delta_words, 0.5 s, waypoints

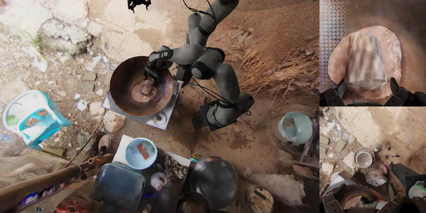R -133 911 860, 0 100 0, 97 0 26, 89. L -93 1318 488, -41 72 -56, -81 -1 59, 89. Camera 1413, 0 98 20, 100 0 0

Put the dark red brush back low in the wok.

R right 0 tipaway 0 L right 24 up 132 near 36 tipaway 7 ccw 5 tipright 1 open 1
